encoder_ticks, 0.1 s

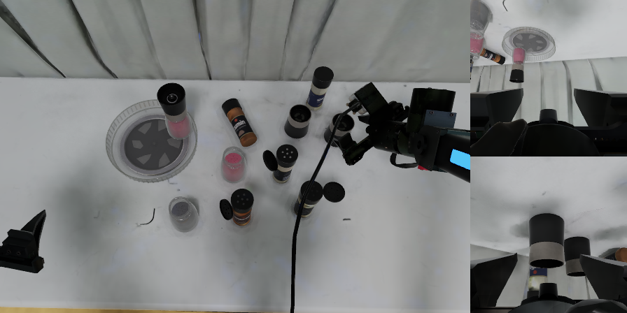R joints -7 135 82 -2 -30 -35, 536 -225 65, 55 44 -71, -62 78 1, 80. L joints 28 53 31 -19 29 23, 283 307 244, 81 -12 -58, 15 99 0, 68. Camera 149 1 719, 44 2 -90, 3 -100 -1
1974,3579,2983,2020,1707,1652,80,2371,2654,2397,1835,2380,2310,68

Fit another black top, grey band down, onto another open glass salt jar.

1979,3595,2997,2029,1720,1666,80,2371,2654,2397,1835,2380,2310,70
